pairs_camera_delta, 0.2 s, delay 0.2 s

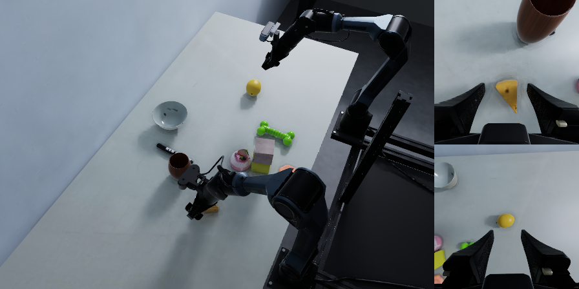R 185 -301 1320, -42 35 83, 45 -71 53, 54. L -49 176 1132, -29 36 89, 60 -65 46, 86. Camera 1064, 0 -59 -81

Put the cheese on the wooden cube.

R: position x=+0 y=+0 z=+0 grip=+1 | L: position x=+0 y=+12 z=+16 rotation rx=-0.7 ry=+0.7 rz=-0.2 grip=-1
